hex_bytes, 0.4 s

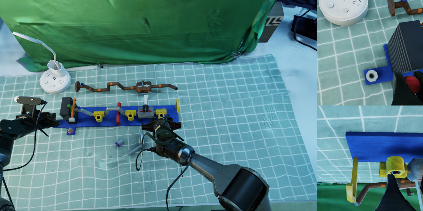R 20 815 326, -3 76 65, -100 0 -5, 35. L -392 758 319, 11 80 59, 99 -2 -15, 18. Camera 902, 1 90 43, 100 -2 0

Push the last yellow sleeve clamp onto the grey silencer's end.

8038057FB800800800A447FF75B8E68617E6784FA5
